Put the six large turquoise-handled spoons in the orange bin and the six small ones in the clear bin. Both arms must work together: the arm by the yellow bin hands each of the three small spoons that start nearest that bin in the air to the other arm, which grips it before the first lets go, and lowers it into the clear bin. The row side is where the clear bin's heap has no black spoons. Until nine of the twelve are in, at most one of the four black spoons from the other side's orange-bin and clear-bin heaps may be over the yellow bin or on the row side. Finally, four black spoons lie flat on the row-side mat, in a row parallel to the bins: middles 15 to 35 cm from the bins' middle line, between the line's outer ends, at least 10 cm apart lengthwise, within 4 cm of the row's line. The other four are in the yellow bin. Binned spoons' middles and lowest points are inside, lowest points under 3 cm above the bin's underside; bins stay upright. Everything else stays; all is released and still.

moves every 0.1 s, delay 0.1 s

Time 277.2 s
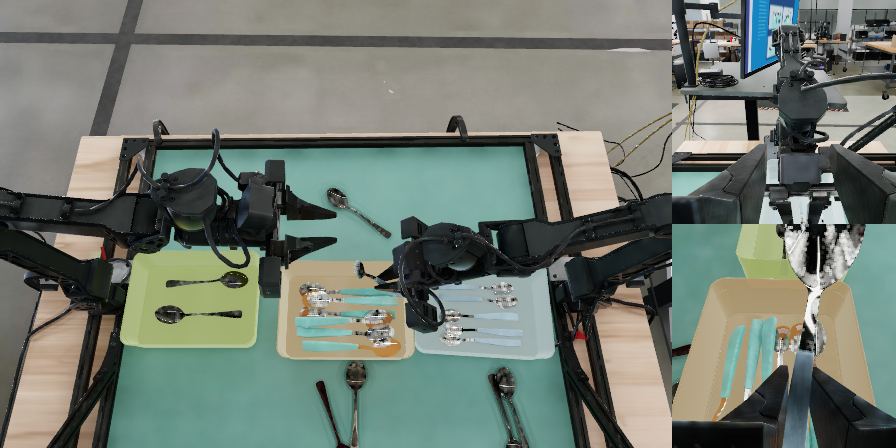C565 R517717320427568499502504600010 L496659324600508501501499400033

R546541498500500472490
R549536499500501473490
R551530500500501474490
R551524500500501475490
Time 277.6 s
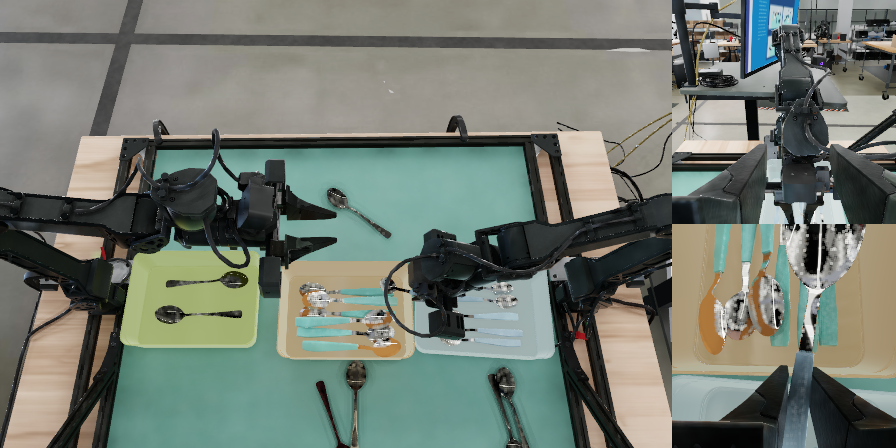C565 R537731320457590499504504600010 L496659324600508501501499400033

R549519501500501476490
R546514501500501478490
R541509501501500481490
R536506501501500484490
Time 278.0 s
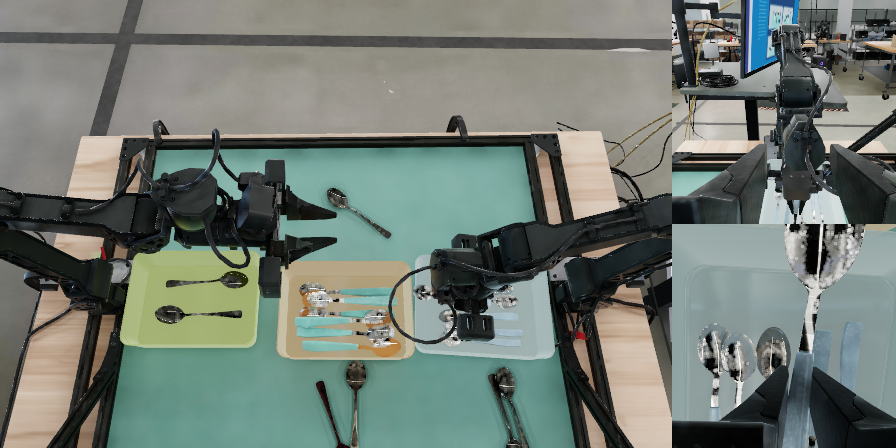C565 R555736320487599499506502600010 L496659324600508501501499400033

R529503501501501487490
R522501501500501490490
R513501500500501494490
R505501500
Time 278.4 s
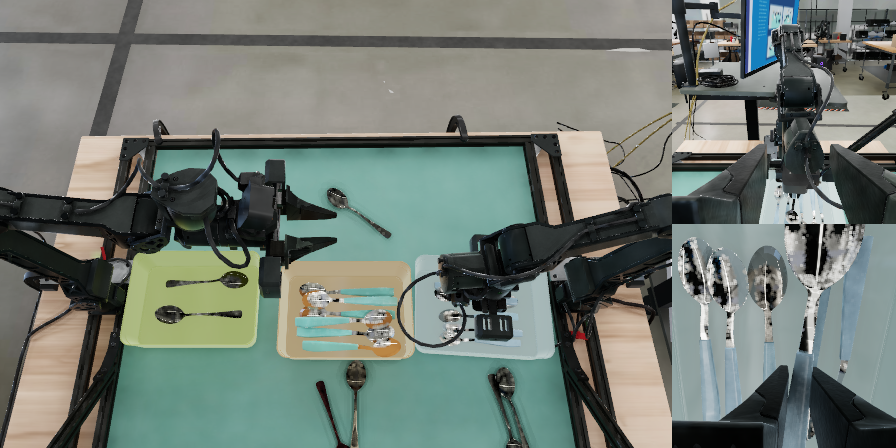C565 R564736320501600500507500600010 L496659324600508501501499400033

hold
hold
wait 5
R499507500
R498524500
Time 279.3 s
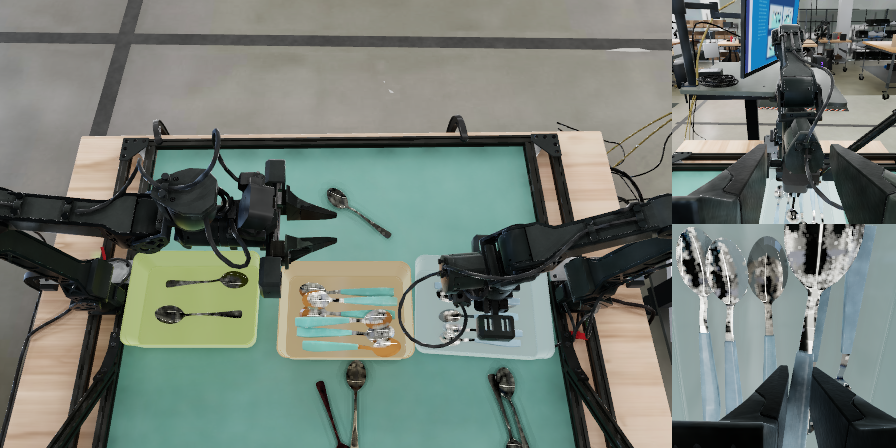C565 R564737320501600500507500600010 L496659324600508501502499400033

R499536500
R501532500
R501515500
R500503500
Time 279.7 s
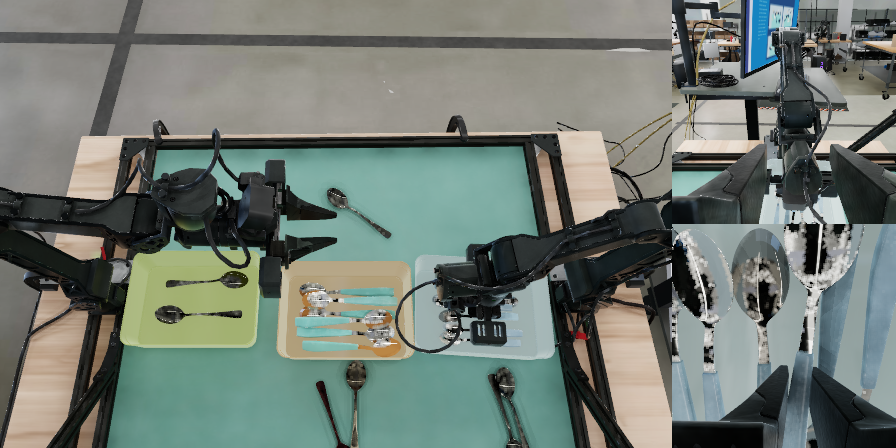C565 R564748320500600500507500600010 L496659324600508501502499400033

hold
hold
hold
hold
R500500500500500500521
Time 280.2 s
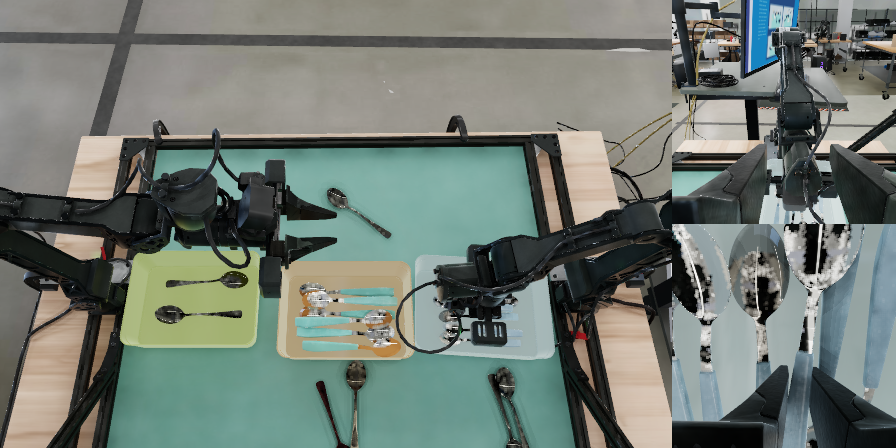C565 R565748320501600500507500600010 L496659324600508501502499400033

R500500501500500500521
R500500500500500500516
hold
hold
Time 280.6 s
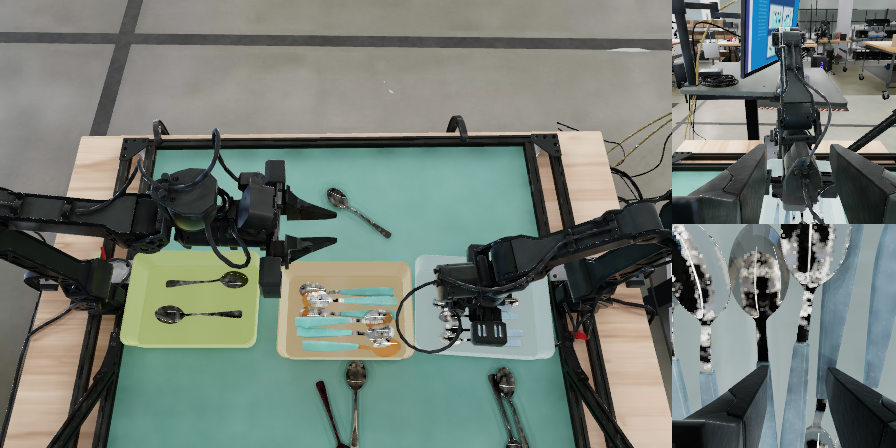C565 R565748320501600500507500600029 L496659324600508501502499400033

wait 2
R500495500
R500489500
R499486500
R500486500
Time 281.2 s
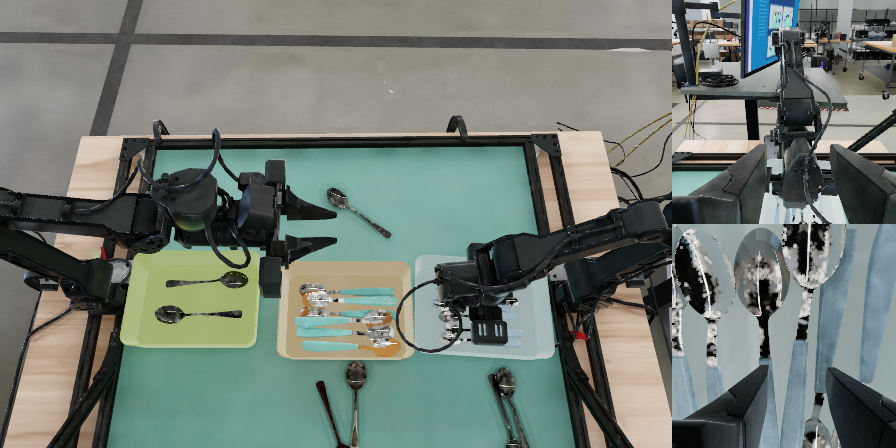C565 R565745320501600500507500600029 L496659324600508501502499400033

R500486500
R500486500
R500486500
R500486500
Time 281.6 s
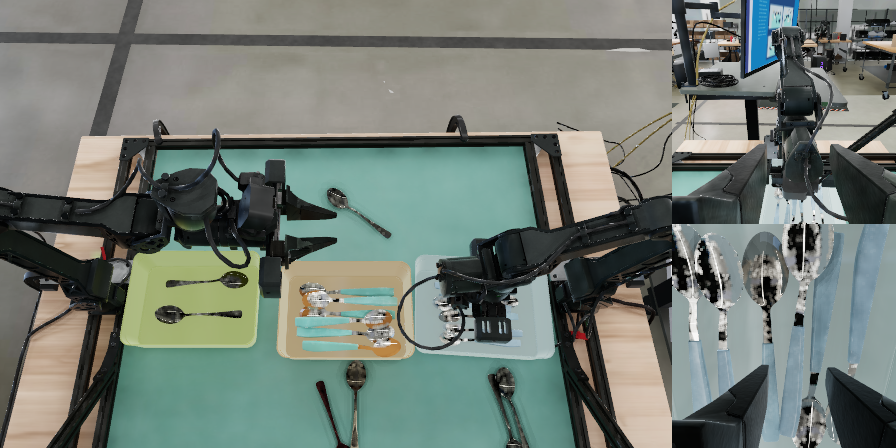C565 R565739320501600500507500600029 L496659324600508501502499400033

R500486500
R500486500
R500486500
R500486500
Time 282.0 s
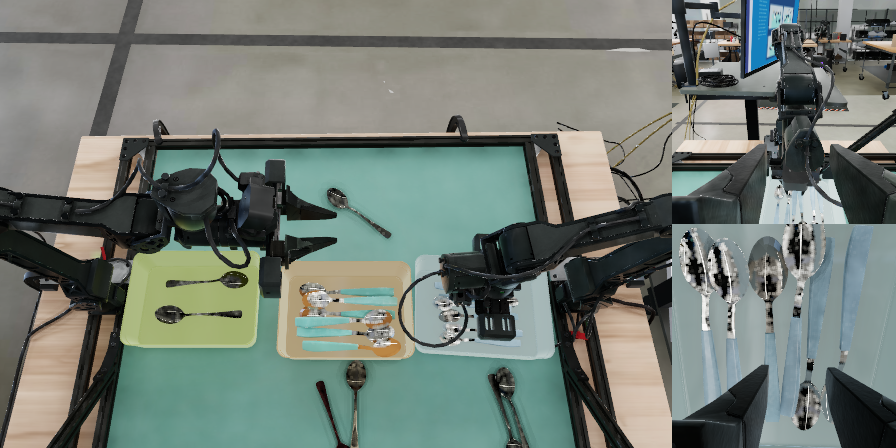C565 R565734320501600500507500600029 L496659324600508501502499400033

R500486500
R500486500
R500492500
R500497500
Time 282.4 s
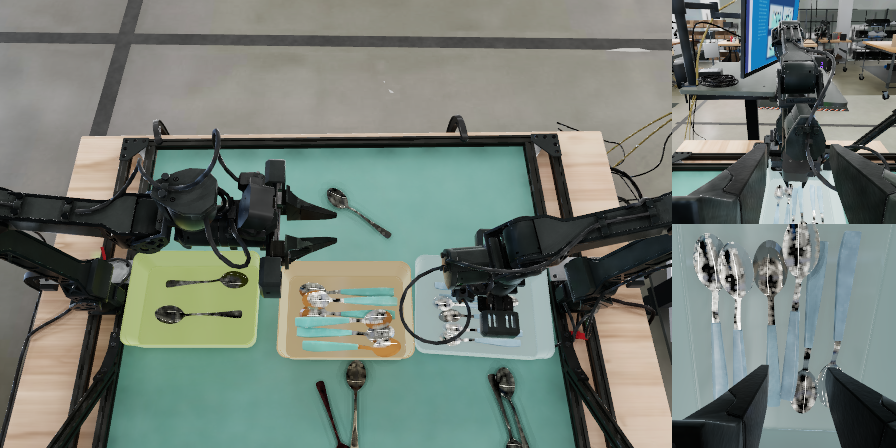C565 R565729320501600500507500600029 L496659324600508501502499400033

hold
hold
L502502499500501501500
L506507495502502504500
L512515489505503508500
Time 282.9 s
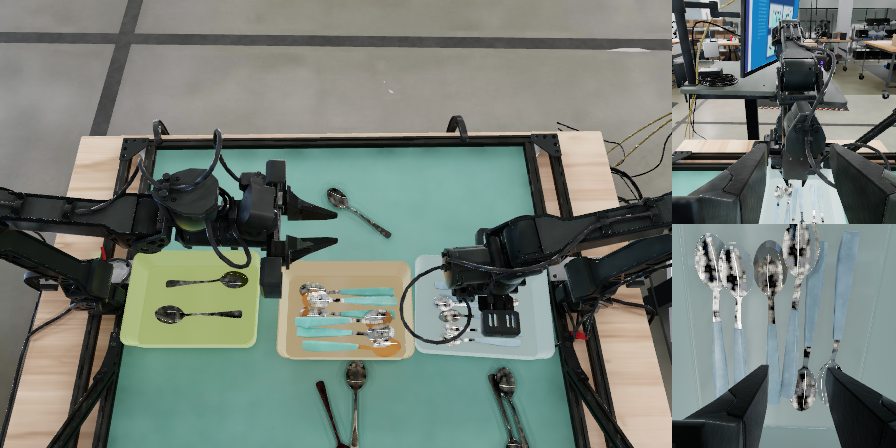C565 R565729320501600500507500600029 L497660323600510501501499400033

L517523482508506513500
L521531478510508516500
L521538472512510519500
L520545467514512521500
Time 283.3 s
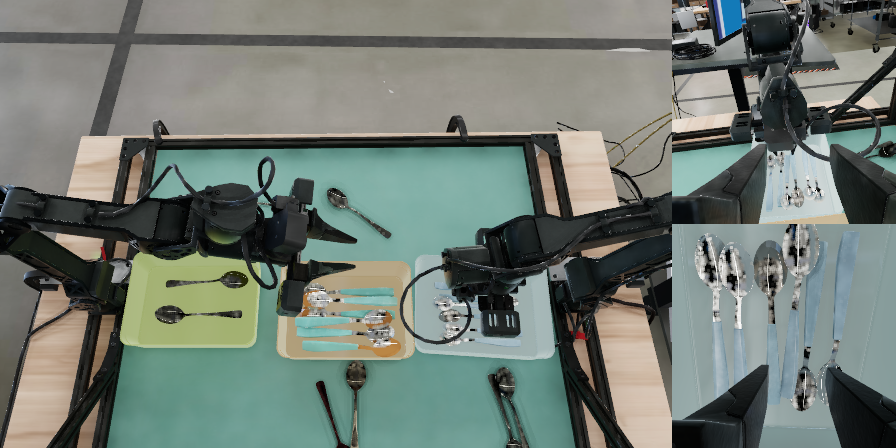C565 R564729320501600500507500600029 L505672314595531493489512401033

L517551464515514523500
L513555461516516524500
L507557459516519524500
L500559458516521525500
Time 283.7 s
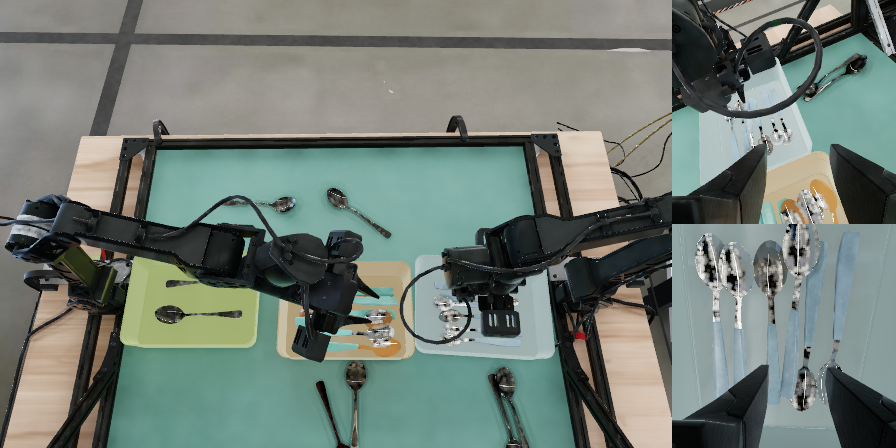C565 R564729320501600500507500600029 L510694298576563484461525411033

L493558459516521524500
L487556461516521524500
L482554465514522523500
L478549469512522522500
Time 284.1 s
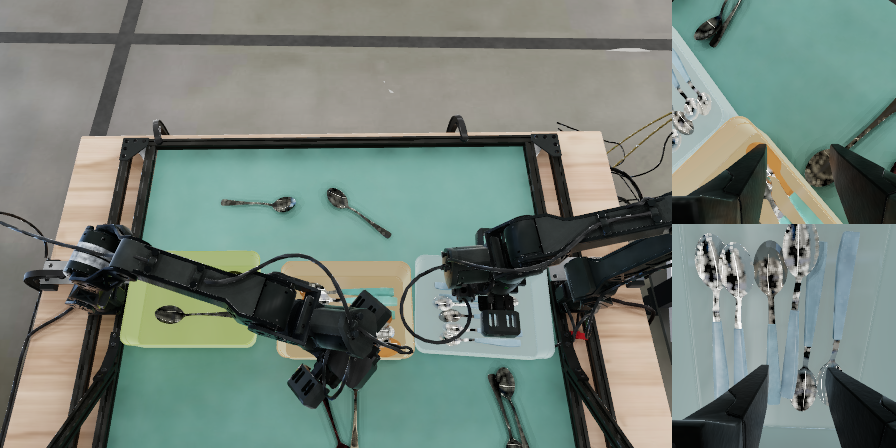C565 R564729320501600500507500600029 L505717282545588482428523434033

L476543473511520520500
L476538477510518518500
L477531482508516515500
L480524487506513513500
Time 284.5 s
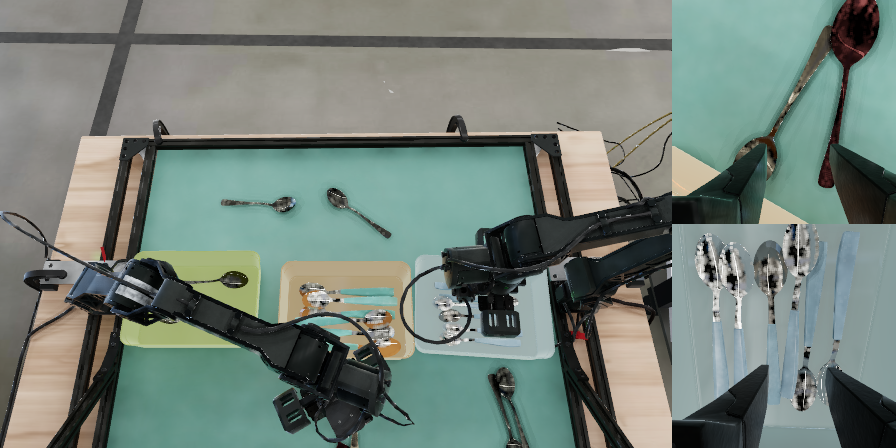C565 R564729320501600500507500600029 L496733273516598486410509458033

L485517491504509509500
L491509494502505505500
L496504497501502502500
hold
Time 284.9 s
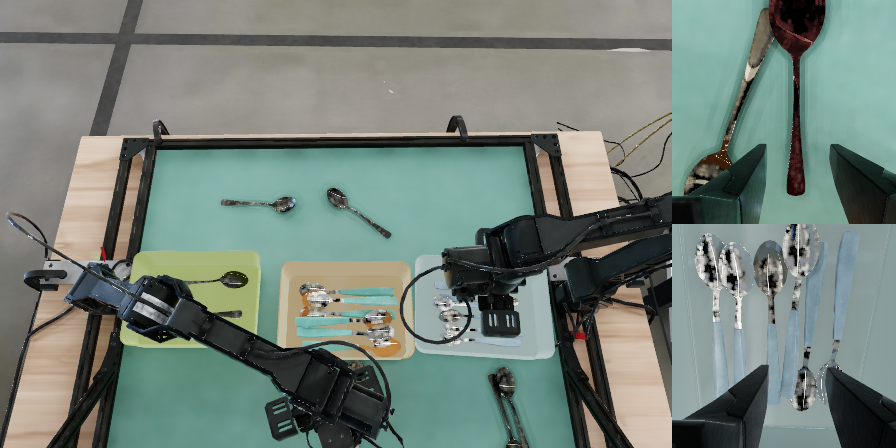C565 R564729320501600500507500600029 L491738270506599489406502466033

hold
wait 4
L500505501501500501496
L500510501502500501500
L500509501
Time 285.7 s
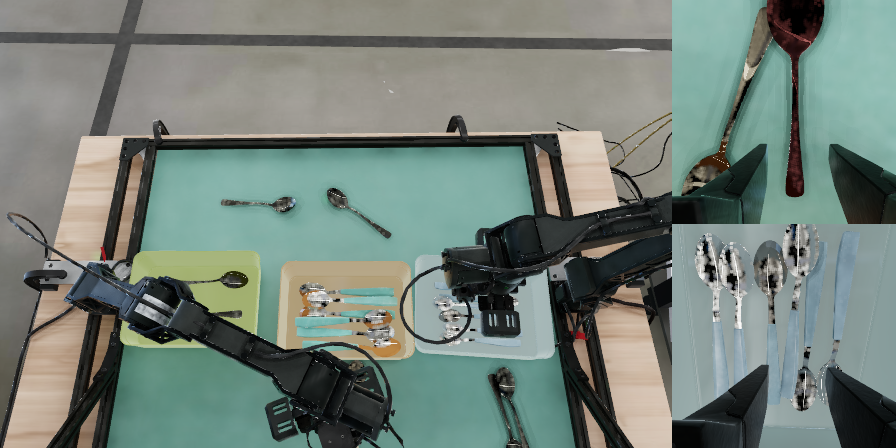C565 R564729320501600500507500600029 L491740270505599490406502466030

L499509500502500501500
L499510500503501501500
L499509500503501501500
L500507500502500500500
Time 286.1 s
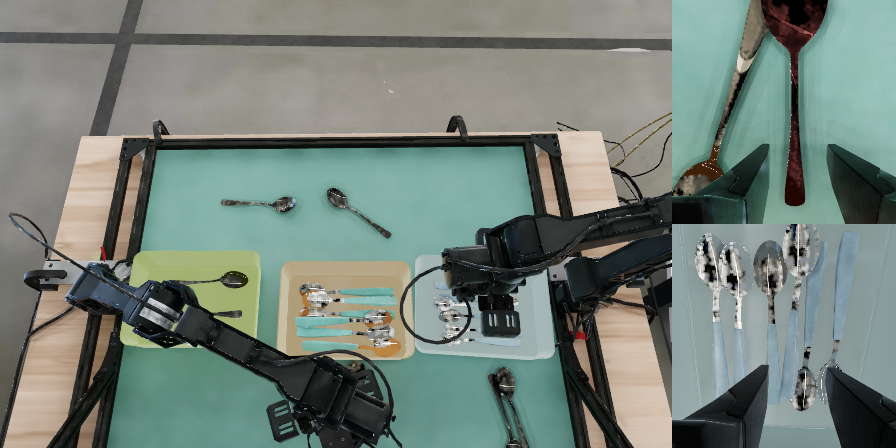C565 R564729320501600500507500600029 L491744271504600494406502467030

L500507500502500501500
L500508501
L500505500502500500500
L499504500
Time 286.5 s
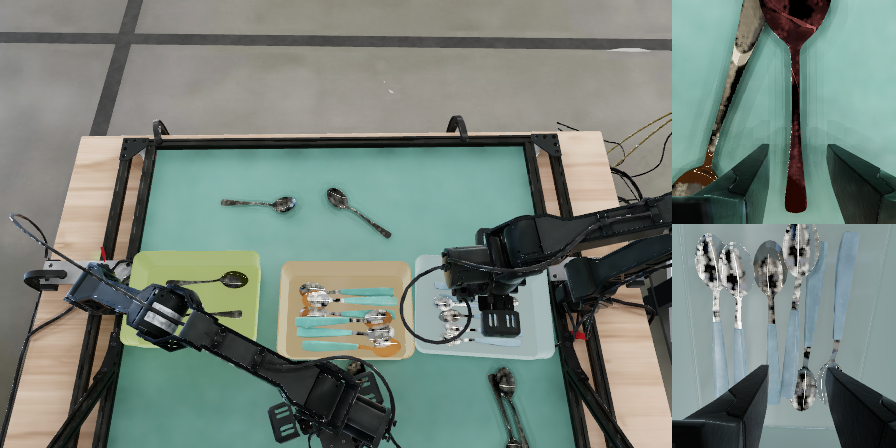C565 R564729320501600500507500600029 L491746271503600496406502467030

L500504500502500501500
L499506500
L500505500502500500500
L499503500
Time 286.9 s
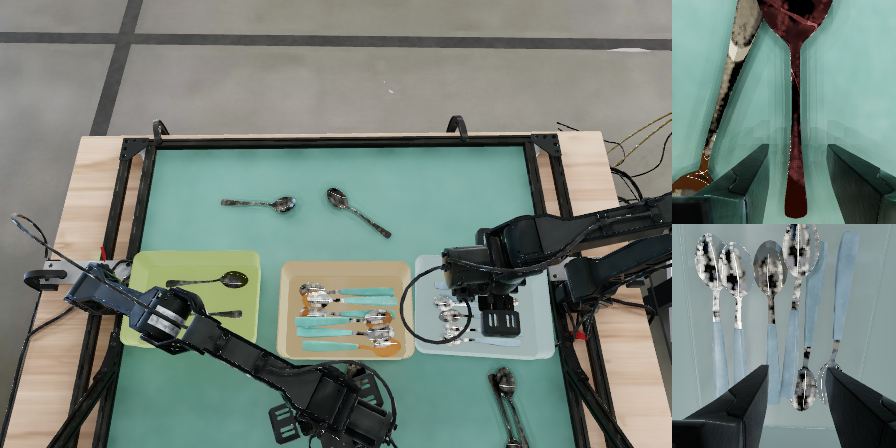C565 R564729320501600500507500600029 L491748271503600498406502467030

L500502499
L500503499
L500504500
L500504500
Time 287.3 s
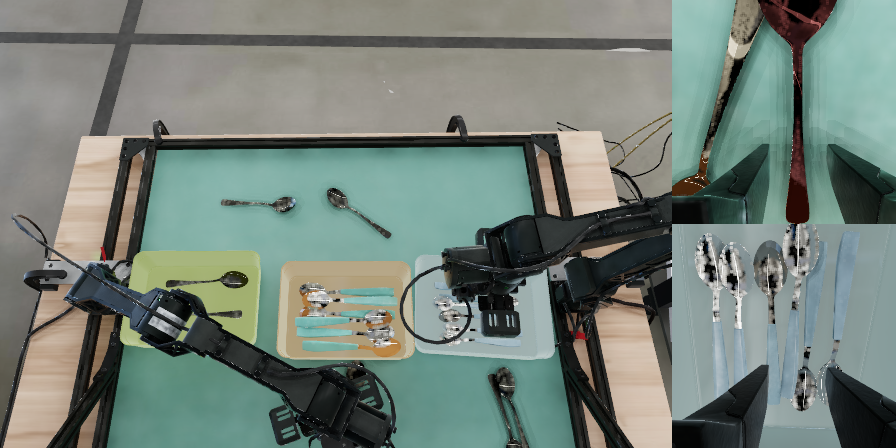C565 R564729320501600500507500600029 L491749271503600499406503467030

L499504500
L500504500
L500504500
L500504500
